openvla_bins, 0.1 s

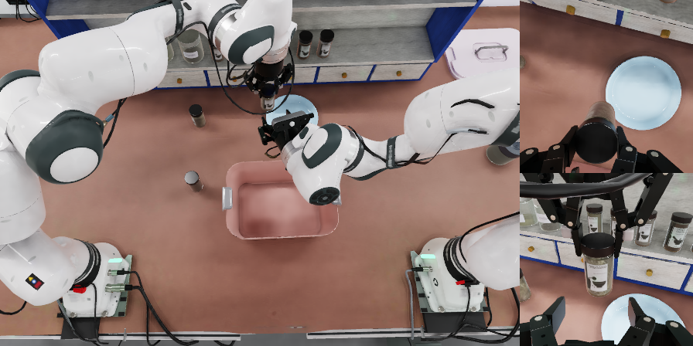R 46 -167 973, -28 -63 72, 95 -31 10, 72. L 23 -240 960, 0 34 94, 96 -25 9, 45. Camera 1045, -1 -35 -94

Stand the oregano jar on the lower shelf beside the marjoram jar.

128 128 128 128 128 128 206 128 128 128 128 128 128 12
